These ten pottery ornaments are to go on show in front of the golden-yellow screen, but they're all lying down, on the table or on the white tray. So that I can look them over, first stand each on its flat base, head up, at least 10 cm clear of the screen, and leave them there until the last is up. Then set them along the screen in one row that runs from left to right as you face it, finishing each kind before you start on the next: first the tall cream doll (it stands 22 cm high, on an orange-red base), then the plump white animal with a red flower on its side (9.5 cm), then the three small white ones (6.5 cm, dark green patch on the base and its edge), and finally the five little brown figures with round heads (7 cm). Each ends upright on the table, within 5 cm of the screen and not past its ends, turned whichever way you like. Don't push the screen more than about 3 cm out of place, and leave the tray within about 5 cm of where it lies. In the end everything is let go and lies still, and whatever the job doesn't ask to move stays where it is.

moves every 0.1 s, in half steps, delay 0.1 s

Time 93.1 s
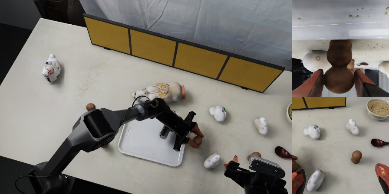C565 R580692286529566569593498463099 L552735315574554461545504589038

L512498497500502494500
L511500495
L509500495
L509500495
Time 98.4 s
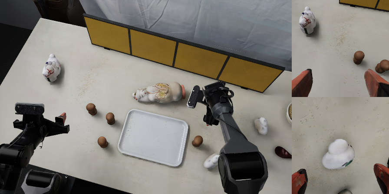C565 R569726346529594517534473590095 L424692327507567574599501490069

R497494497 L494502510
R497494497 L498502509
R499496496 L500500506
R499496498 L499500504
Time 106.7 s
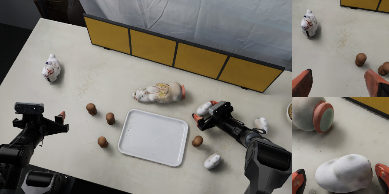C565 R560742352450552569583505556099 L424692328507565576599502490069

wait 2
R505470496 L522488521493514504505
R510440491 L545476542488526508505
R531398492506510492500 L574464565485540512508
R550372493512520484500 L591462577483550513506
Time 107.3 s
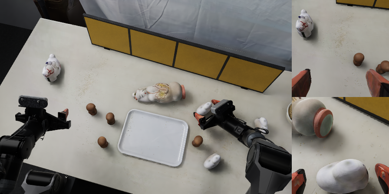C565 R560738352450551570583506555099 L426691331509568572599503485073

R575366494516536475500 L603472580483552513508
R590370494518546468500 L608482578485554512506
R601376483518556468500 L613496571486552510509
R606378471517562471500 L614504568486552510506
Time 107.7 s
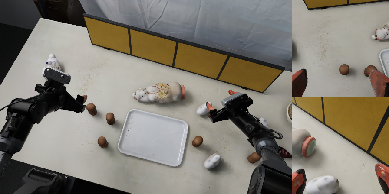C565 R572713353470548583591489539099 L443687346523578558589507455084

R606384448514564474500 L616514562488550508508
R603390430510566476500 L619520557488550508506
R594406404504566484500 L619530548489548507509
R586418383501566489500 L619536542489548505506
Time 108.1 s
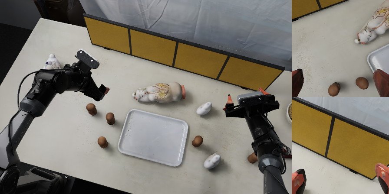C565 R586695348502542591596474509099 L458691356532583545575507435093

R564444360494564500500 L619544534491546505500
R547462346489560507500 L618548528491546505500
R517492336484550519500 L617552520492546502500
R492514334482542526500 L616556514492546502500
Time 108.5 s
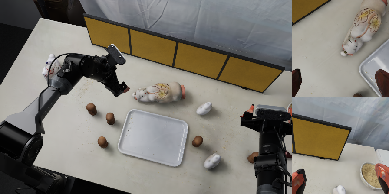C565 R599681324539541582591472471099 L479701365539587529554504416099

R455540342478526535500 L611560505492544500500
R432556351478516541500 L607562498492542500500
R416562376478502539500 L593556491494536500500
R410562398479492537500 L582548488496532499500
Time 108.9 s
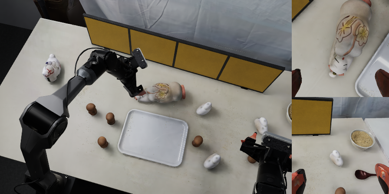C565 R596683302545553572589483457099 L494711367543589516536500407099

R422552426483488528500 L563534487498524499500
R433542446487488522500 L551524488498520499500
R458528468493492512500 L530508490499512498500
R477520484493494506500 L518496491499508498500
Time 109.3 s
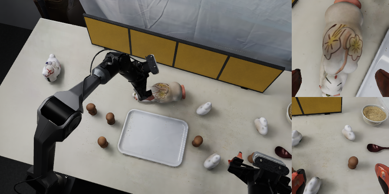C565 R583690287532564569592497460099 L504721366544589507522497403099

R489512491497496503500 L512490492
R492510494 L511488493
R492508494 L510488491
R494510493 L510488491
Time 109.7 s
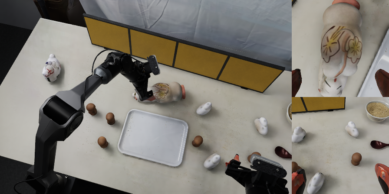C565 R581691287530565570592499462099 L505721366544589506521497402099

R496508495 L508490492
R497506497 L505492495
L501494498
L500494500
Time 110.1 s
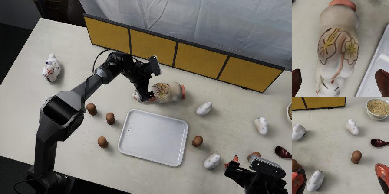C565 R581692286529566569593498462099 L506721365545589505519496402099

L500494500
L500494500
L501496502
hold
hold
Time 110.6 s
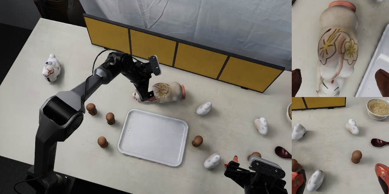C565 R580692286529566569593498462099 L506720365545589506519496402099

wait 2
L512524505500504500500
L526548512501506502500
L537570513501508502500
L541582514501508504500
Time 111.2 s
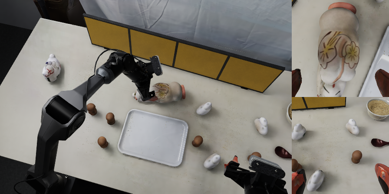C565 R580692286529566569593498462099 L508723366545589505517497401099

L537578513502506501500
L535570513
L530558512502502501500
L528552511
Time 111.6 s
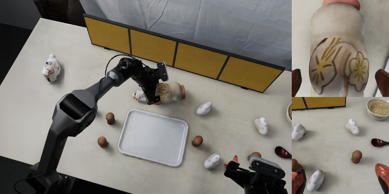C565 R580692286529566569593498462099 L513733367544590503513497401099

L521542509
L515538508
L508526508
L504518507
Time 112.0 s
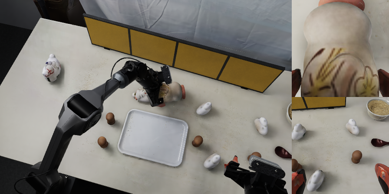C565 R580692286529566569593498462099 L517740368544590502512497401099

L502512506
L502510506
L502510506502500499460
L501510504502500499460
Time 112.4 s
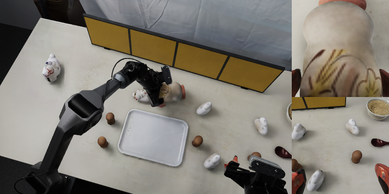C565 R580692286529566569593498462099 L518741368544590503512497401092

L502508506502500499460
L499508504502498499460
L499508504502498499460
L499508504
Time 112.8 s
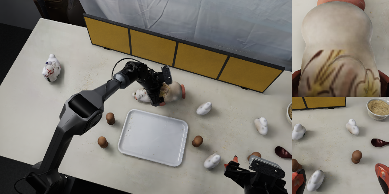C565 R580692286529566569593498462099 L518741368544590503512497401086

L499508502
L498506499
L496506499
L496506499
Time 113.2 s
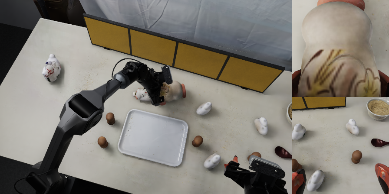C565 R580692286529566569593498462099 L518741368545589504513498401086

L496506499
L497506497
L497506497
L498484499
L498464499499502502490
L494434500
L489406499500504506490
L460386507512506515490
L437368519527508522490
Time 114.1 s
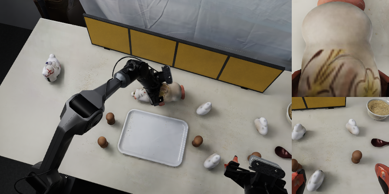C565 R580692286529566569593498462099 L517740367541591501511496401086

L410368535541512530490
L389376543547512537490
L377392544549514543490
L369404544549516545490
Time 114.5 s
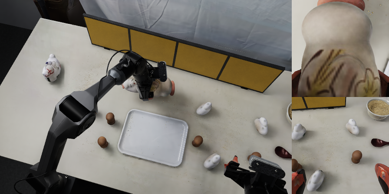C565 R580692286529566569593498462099 L503728371522597514501514401086

L368410542548518547490
L372410541546520548490
L380412545546520548490
L384414544545522550490
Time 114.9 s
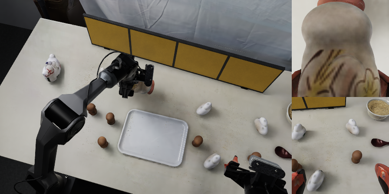C565 R580692286529566569593498462099 L482722374497595530482529406086

L390420545541522551490
L394424543538522554490
L401430541534522557490
L407434540532522558490
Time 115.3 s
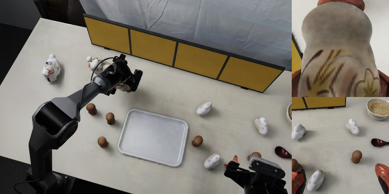C565 R580692286529566569593498462099 L467719378478587544462533414086

L416436542530522558490
L426440541529522561490
L439440542526524559490
L446444539526524559490
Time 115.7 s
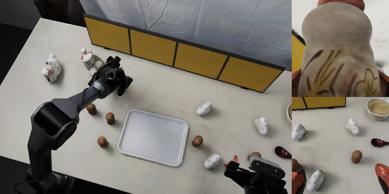C565 R580692286529566569593498462099 L453718383459571557437523426086

L456448537523522556490
L466448534522522552490
L477452531523522546490
L483452529524520541490
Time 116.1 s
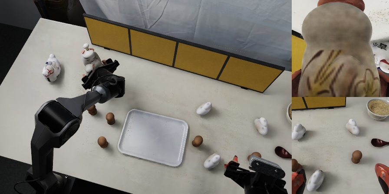C565 R580692286529566569593498462099 L447719386452558566423508436086

L490464524522514529490
L493474521520508519490
L494466516520502511490
L494454514519498507490
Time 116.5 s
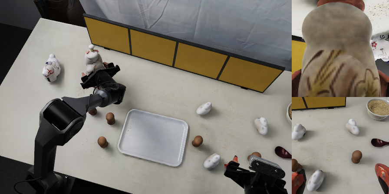C565 R580692286529566569593498462099 L446723389452548573415497447086

L491454511516496506490
L490454509516496506490
L489452507516496506490
L489452507514496506490
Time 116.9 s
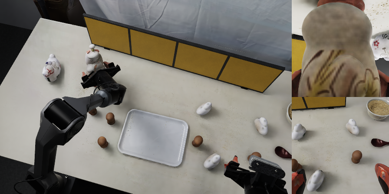C565 R580692286529566569593498462099 L447723390452547574415497447086

L489456507514496506490
L489458505512494505490
L491464505511496503490
L497472503506498500490
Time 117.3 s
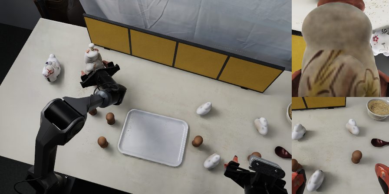C565 R580692286529566569593498462099 L445721390450543575416496446086

L501482504
L503492503
hold
hold
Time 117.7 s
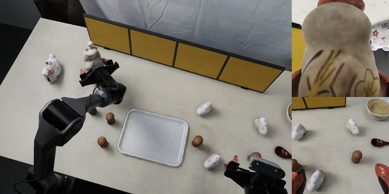C565 R580692286529566569593498462099 L445718390450541576416498446086

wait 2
L500512500
L500524500
L500532500
L500538500
L499538498
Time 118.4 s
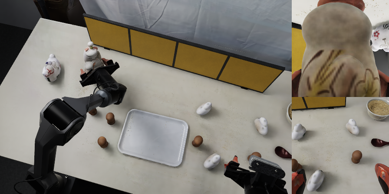C565 R580692286529566569593498462099 L446719391450541576416499446086

L499536496
L499532496
L498532494
L498526494
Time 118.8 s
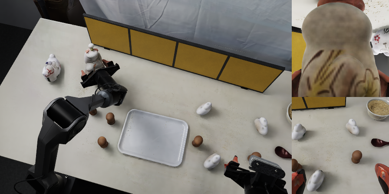C565 R580692286529566569593498462099 L446722391450541576416499445086

L498524494
L498520494
L498520494
L498520494496500501515
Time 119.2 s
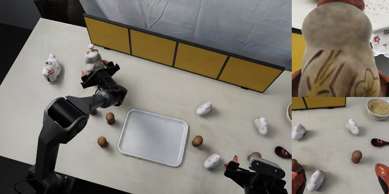C565 R580692286529566569593498462099 L445722391450540576416499445086

L498520494496500501515
L499516496496500501513
L500522494
L502526493493500498500
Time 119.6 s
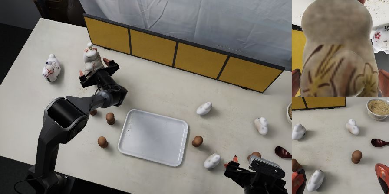C565 R580692286529566569593498462099 L445721391449538577416499445099

L502524493493500498500
L502524493493500498500
L500520494
L499516496
